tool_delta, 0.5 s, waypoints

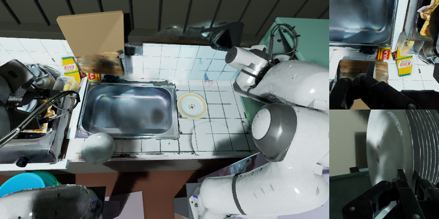R 623 611 583, 90 42 16, -41 91 -7, 14. L -386 538 336, -4 86 51, -100 -1 -7, 88. Camera 1054, 8 87 48, 100 -9 0

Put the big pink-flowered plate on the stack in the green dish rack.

R501498489476501500508 L500500500500500500501
